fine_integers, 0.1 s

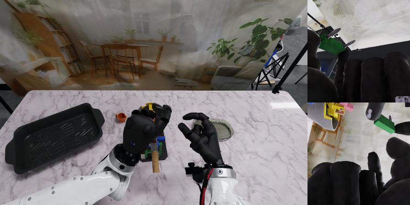R 385 -102 313, 48 78 41, -88 42 23, 24, tips -17 -131 185, -2 -166 194, -24 -135 99, -2 -129 88, 10 -129 84. L 405 -40 320, 66 -72 -23, 26 -7 96, 38, tips -21 129 201, -6 174 192, -23 135 90, -9 132 79, 7 126 76. Camera 96 -11 705, 68 0 -73, 0 -100 1
38507,-10178,31280,-4563,11385,11281,2386,-1680,-13135,18548,-150,-16637,19362,-2377,-13481,9868,-243,-12914,8830,1035,-12874,8423,40469,-3989,31965,16436,7842,4210,3843,-2086,12923,20080,-588,17435,19240,-2262,13459,8969,-946,13212,7924,681,12587,7580

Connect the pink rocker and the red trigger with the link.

38700,-9875,30780,-4139,11272,11340,2653,-1619,-13168,18528,-117,-16572,19325,-2377,-13482,9867,-250,-12919,8823,1036,-12873,8425,40705,-4651,31742,16218,7881,4263,2410,-2111,12920,20082,-603,17459,19252,-2263,13460,8968,-949,13215,7922,680,12588,7579
